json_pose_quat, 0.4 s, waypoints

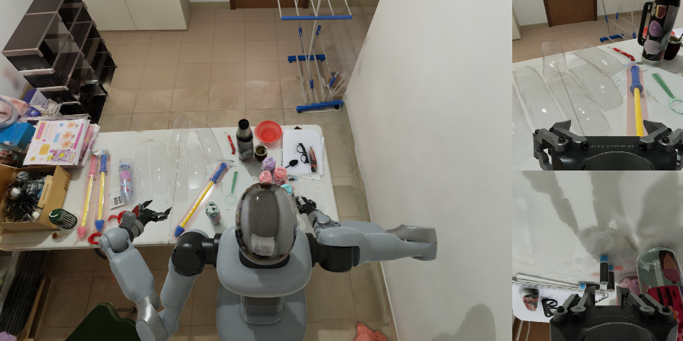R 374 -198 64, 74 27 -62, -34 94 -1, 29. L 299 470 197, 76 -29 -58, -36 -93 0, 102. Camera -190 14 1410, 48 1 -88, 0 -100 -1
{"right": {"position": [0.374, -0.198, 0.064], "rotation": [0.433, -0.159, 0.884, 0.072], "gripper": 0.029}, "left": {"position": [0.299, 0.470, 0.197], "rotation": [0.083, 0.874, -0.162, 0.451], "gripper": 0.102}}

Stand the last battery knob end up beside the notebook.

{"right": {"position": [0.373, -0.199, 0.086], "rotation": [0.433, -0.156, 0.885, 0.072], "gripper": 0.030}}
